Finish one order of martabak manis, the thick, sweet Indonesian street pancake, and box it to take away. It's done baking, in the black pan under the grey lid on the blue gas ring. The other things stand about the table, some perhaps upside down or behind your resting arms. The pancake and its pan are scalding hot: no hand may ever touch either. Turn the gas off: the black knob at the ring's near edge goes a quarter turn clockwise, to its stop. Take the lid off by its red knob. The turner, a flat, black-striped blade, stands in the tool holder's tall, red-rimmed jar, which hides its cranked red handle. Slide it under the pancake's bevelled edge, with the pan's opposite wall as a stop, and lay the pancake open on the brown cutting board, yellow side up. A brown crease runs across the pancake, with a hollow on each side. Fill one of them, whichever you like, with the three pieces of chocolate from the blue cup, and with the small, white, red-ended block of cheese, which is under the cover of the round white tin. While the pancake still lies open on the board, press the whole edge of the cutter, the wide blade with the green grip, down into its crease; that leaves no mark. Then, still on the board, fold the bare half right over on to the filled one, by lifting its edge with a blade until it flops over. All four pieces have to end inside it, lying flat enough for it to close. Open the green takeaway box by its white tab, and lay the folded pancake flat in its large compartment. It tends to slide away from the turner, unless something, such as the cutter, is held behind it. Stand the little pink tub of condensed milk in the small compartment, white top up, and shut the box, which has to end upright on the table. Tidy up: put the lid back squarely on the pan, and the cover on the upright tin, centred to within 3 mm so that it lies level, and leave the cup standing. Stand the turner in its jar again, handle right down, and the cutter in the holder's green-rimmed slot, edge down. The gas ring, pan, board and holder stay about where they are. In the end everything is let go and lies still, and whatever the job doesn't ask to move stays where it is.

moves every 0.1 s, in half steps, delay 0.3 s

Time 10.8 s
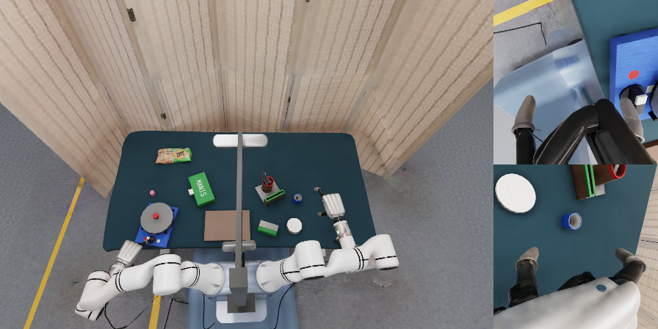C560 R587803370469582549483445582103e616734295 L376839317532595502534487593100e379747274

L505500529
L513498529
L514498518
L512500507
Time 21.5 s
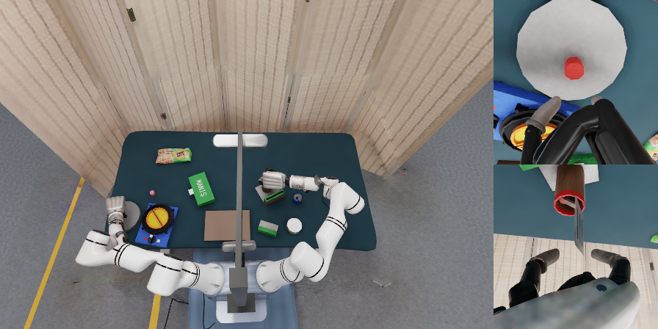C560 R529800401486570569402501479044e591722338 L355824370521595522475484595038e379730301

L615448524544538516505
L613448523543538517500
L610446524544538520505
L612446525545538519505
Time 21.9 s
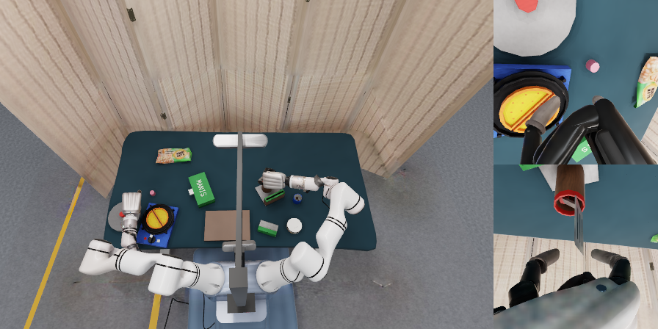C560 R529800401486570569402501479044e591722338 L378812375518587546505452588041e379740297

L597454522538534514505
L584462519530528512500
L545478511516516508500
L517494503504506500500
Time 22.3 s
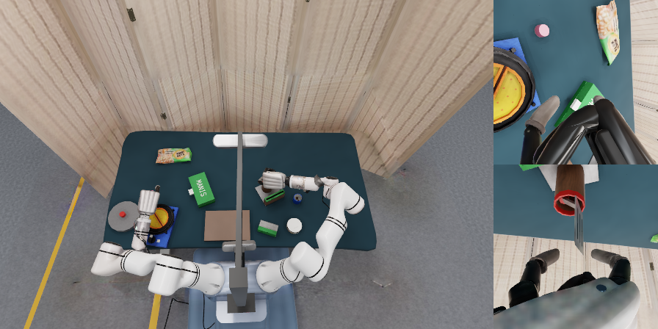C560 R529800401486570569402501479044e591722338 L399801380522573565533432565043e382750299

hold
hold
hold
R499512506
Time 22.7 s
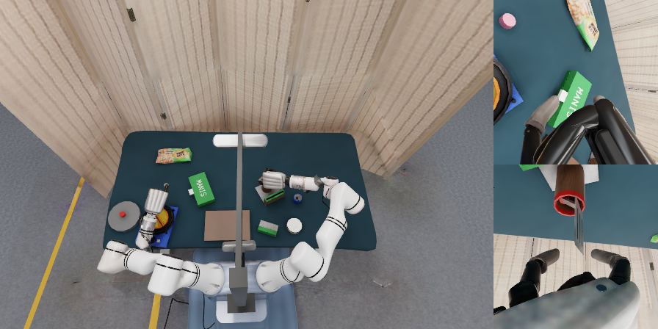C560 R529800401486570569402501479044e591722339 L405799381524569569540429557043e384754301

R497522512
R495524508
R494514501
R496512500
R498514503
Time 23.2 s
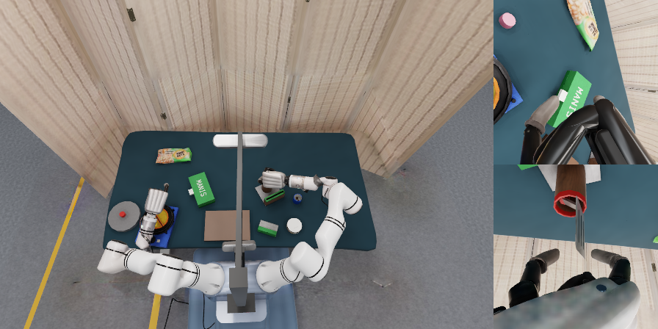C560 R529803404486570570402501480044e590725340 L405799381524569569540428557043e384754301

R498516503
R497516501
R497514501
R497514501
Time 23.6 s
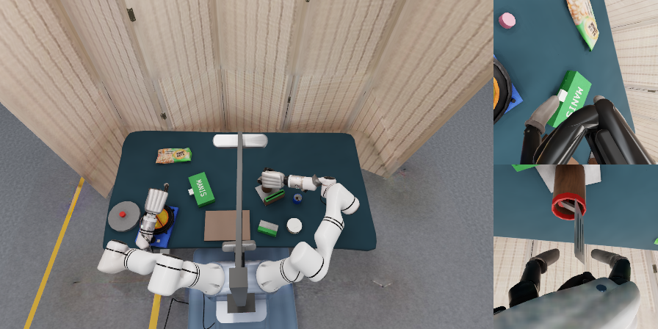C560 R529806405486570570402501480044e589728340 L405798381524569569540428557043e384754301

R497508501498498499460
R499504497497498501460
R498500496500498500489
R498500496
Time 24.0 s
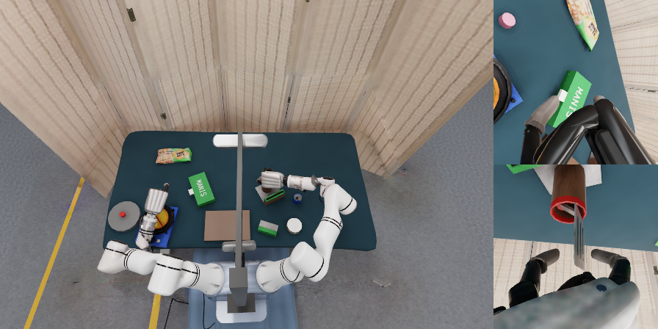C560 R529808406486571569402501480013e588730341 L405798381524569569540428557043e384754301

hold
hold
hold
hold
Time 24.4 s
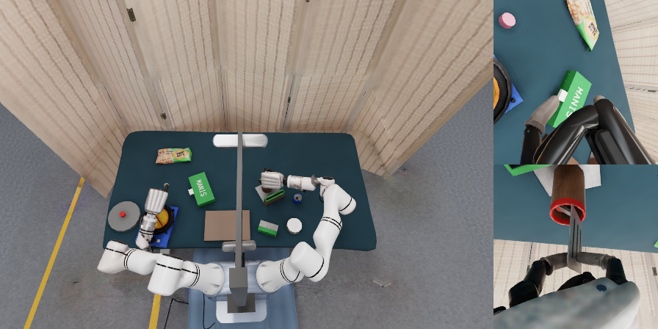C560 R528808406486571569402501479001e588730341 L405799381524569569540428557043e384754301

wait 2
R498484499
R498468499
R498428503
R498398503
R496382507501502503500
R496386507497504505500
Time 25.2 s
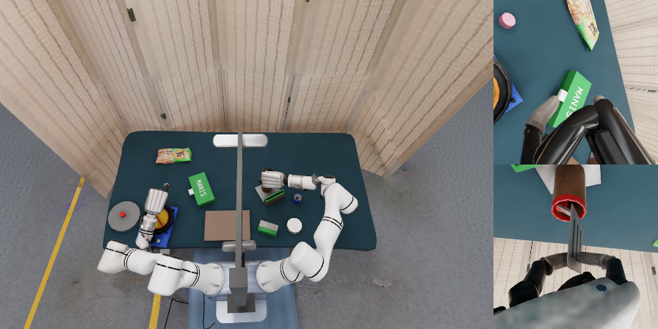C560 R529802405486572568402501479001e588724340 L405799381524569569540428557043e384754301

R486426508483510513500
R475462506470518521500
R469492504461522525500
R465502507455526526500
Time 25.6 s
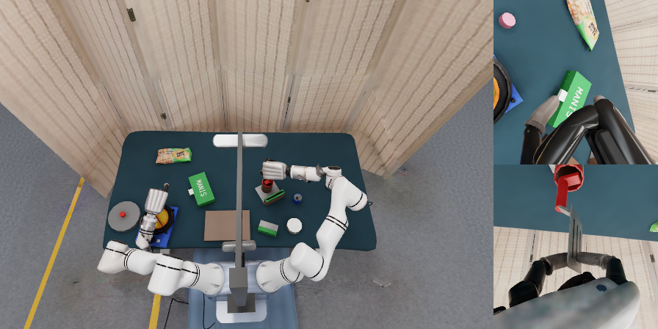C560 R527782405485576564402495483001e589711338 L405799381524569569540428557043e384754301

R464506508453528530500
R465508507452528532500
R464508506452528532500
R462508507452530529500
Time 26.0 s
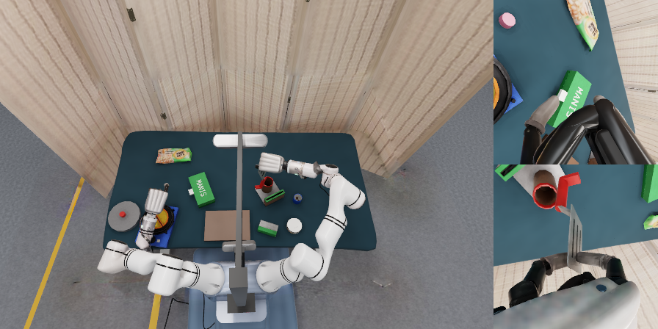C560 R521782406478589540404474506001e587711339 L405799381524569569540428557043e384754301

R461508506452528529500 L516492505503502502500
R464508506452528532500 L530484509505504503500
R464508506452530532500 L548476511506506501500
R464508506449530532500 L554472515508506503500
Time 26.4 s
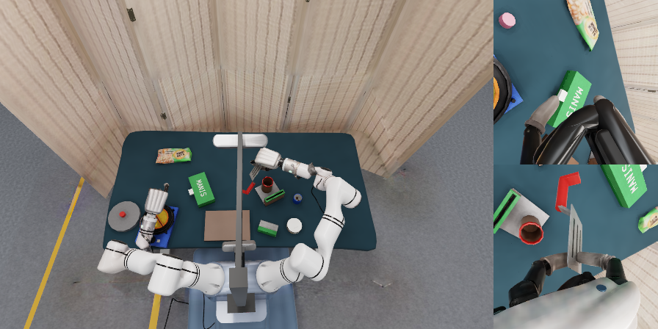C560 R514784406463592512416462538001e585714341 L405798382524568569541428557043e384754301

R465510504449530532500 L558468517508506503500
R465510504450528530500 L558468517508508503500
R465510504448528531500 L557470514508508503500
R464510506450528530500 L556470516507506504500
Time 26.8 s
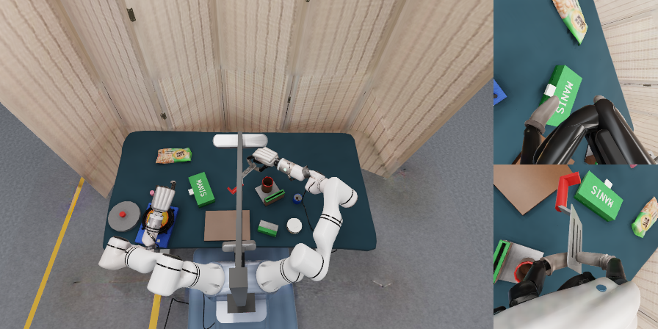C560 R507786407443582490436464568001e584718343 L416793384525565572544427552043e385753305

R461510502450528530500 L559470515508508503500
R461510502448530531500 L559470515508508503500
R463510503448530531500 L557472514508508503500
R463508503449528532500 L559472515508508503500
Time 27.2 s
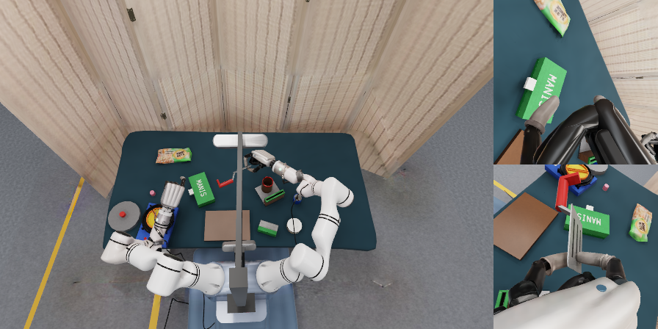C560 R500789408424560477458481589001e582721344 L427787387527562574548425545043e387752309

R463508503449528532500 L559470515507506504500
R461508502449528532500 L560470516506508501500
R467508501455524526500 L559470515506508501500
R471508501463520522500 L559470515508506503500
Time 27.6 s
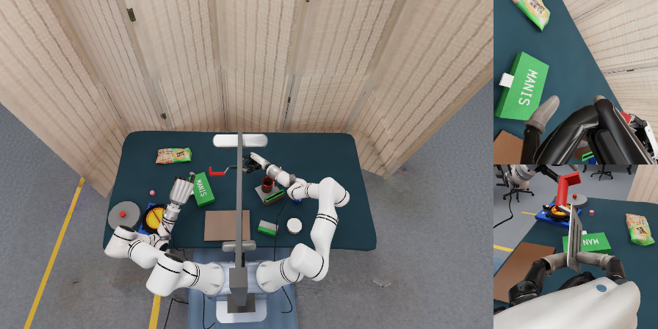C560 R494791409408533478480509597001e579724346 L439781390529559576552424539044e390751314

R483502501480512513500 L560472514508508503500
R490500496492504505500 L559472515508508503500
R497498498 L559470515507506504500
R497496501 L559470515507508504500
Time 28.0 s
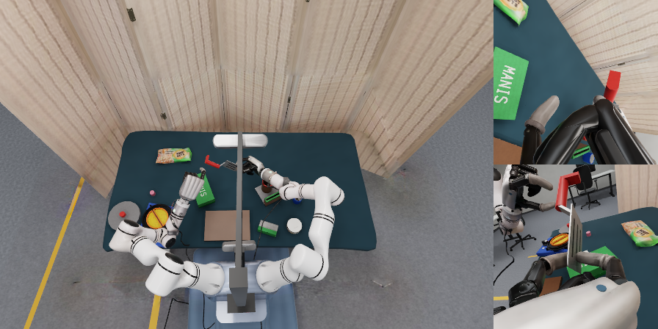C560 R488792409402513485490531594001e576725347 L450776393532555577556423532044e393750320

R499496502 L551476513506508501500
R499496502 L542480512506504501500
R499496502 L523488505
L509494501
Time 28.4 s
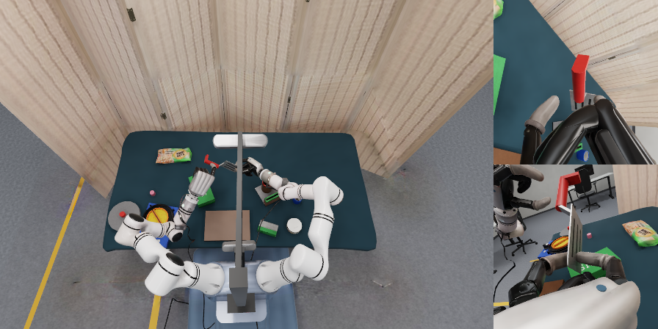C560 R488792409402513485490532594001e576725347 L461770396534552578559423525044e396750324

hold
hold
hold
hold
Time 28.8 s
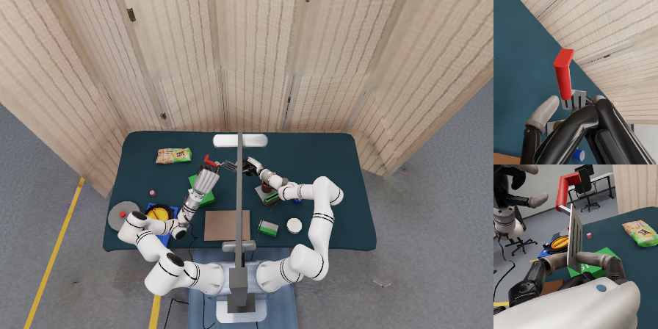C560 R488792409402513486490532594001e576725347 L464769397534551579559423524044e400752326

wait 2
L497514505512504496500
L493526507524510491500
L496530514523508493500
L501524517518506494500
L505516519513504494500
L504510512509502496500
L505506510
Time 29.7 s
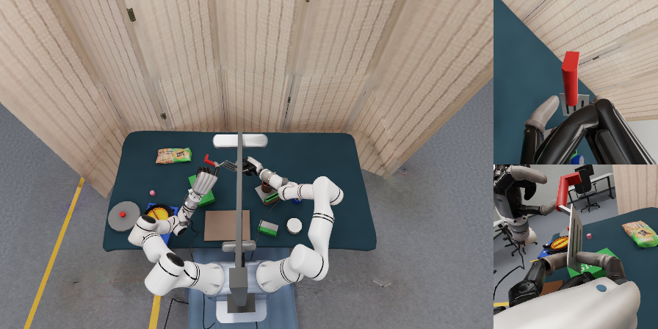C560 R488792409402513486490532594001e576725347 L463774400542538583556418509044e406761325

L505502510
L504502512
L504504512
L503504514
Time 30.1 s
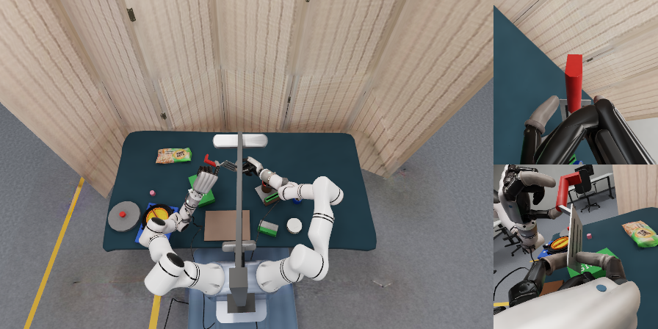C560 R488792409402513486490532594001e576725347 L464775403543534584555417505044e412766326

L505502510
L504502505500500500460
L502502501498500499460
L500502500498500499478
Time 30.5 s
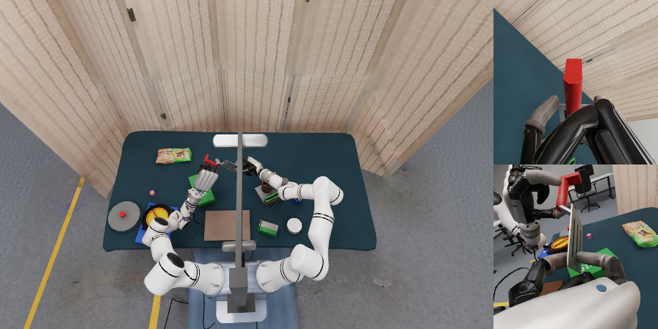C560 R488792409402513486490532594001e576725347 L464775406543533584555417505044e414767326

L501500498500502500487
L501500498500502500487
L501500498500500500487
hold
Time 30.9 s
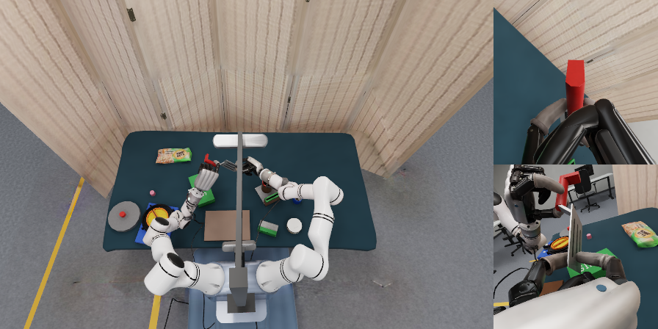C560 R488792409402513486490532594001e576724347 L464776406543534584555417506017e415768326

hold
hold
hold
R500502500500498500532
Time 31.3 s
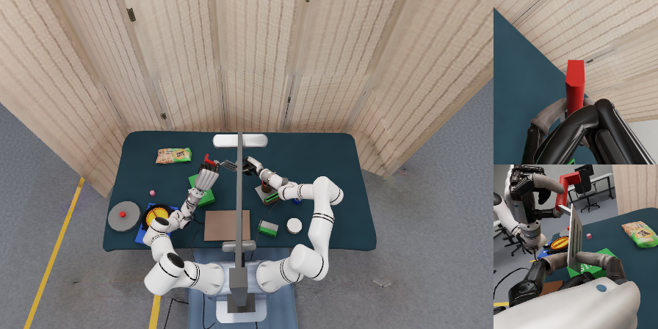C560 R488792409402513486490532594001e576725347 L464776406542534584555417506017e415767326

R500502500500498500532
R501502498500500500518
R501504498500500500506
R503504499
hold
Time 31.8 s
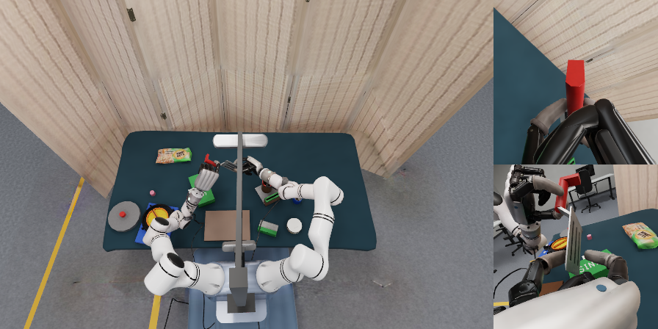C560 R488791409402512485490532594024e576725347 L465776406543534584555417506017e415767326

hold
R541508502
R581514503
R589530485508496479509 L468510487490492501490
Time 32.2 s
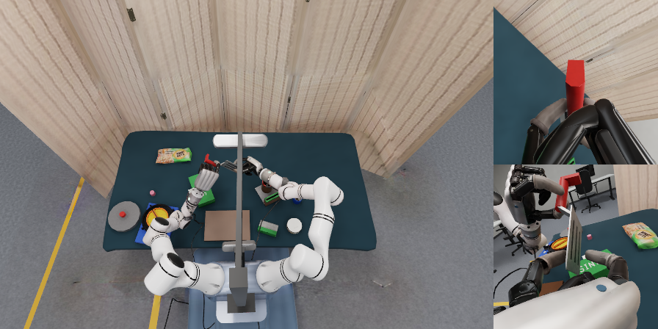C560 R488792409402512485490531594025e579726346 L465776406543534584555417506017e414767326

R569536461518488464509 L438518475482486503490
R570538444523482455514 L403528463472478504490
R587546436528480447512 L385532457466474502490
R594550431528480444516 L379534453463472503490
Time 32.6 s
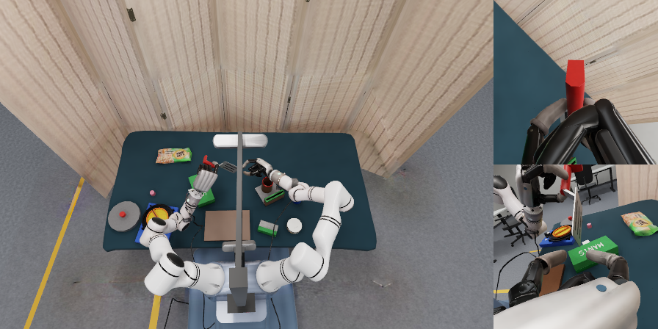C560 R502797405405525482489527596030e586724342 L459777403538539584555417514017e407764323

R592548432528480444513 L380534454465470504490
R591546434529480442516 L381534452465472504490
R589548433529480442512 L379534453465472504490
R590548431529482445516 L379532453464472506490
